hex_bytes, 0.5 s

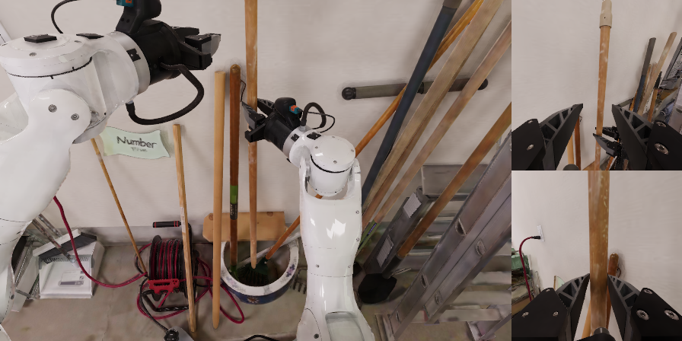R -10 476 569, -61 4 79, 79 6 61, 26. L -83 262 482, 51 21 83, 86 -7 -50, 51. Camera 1551, 0 78 62, 100 0 0

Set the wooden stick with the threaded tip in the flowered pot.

1F392C9187A47AF813FFF7FE7EC7F98008017FF6A0
